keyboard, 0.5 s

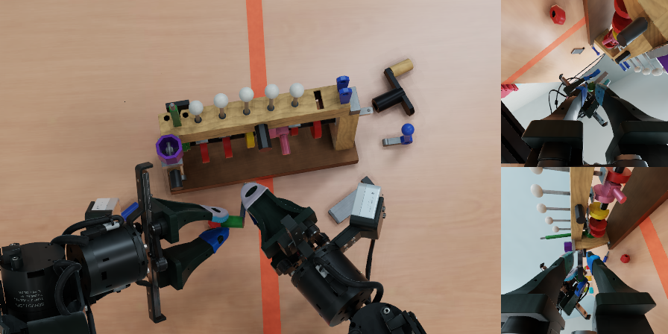R 3 802 216, -62 19 76, 18 98 -10, 18. L -33 800 188, 83 42 37, -4 -62 78, 11. Camera 918, 0 95 30, 100 0 0

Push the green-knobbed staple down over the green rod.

R> d35 r13 s19 i4 l9 z9 L> a28 r20 w9 i6 e4 j8 x11
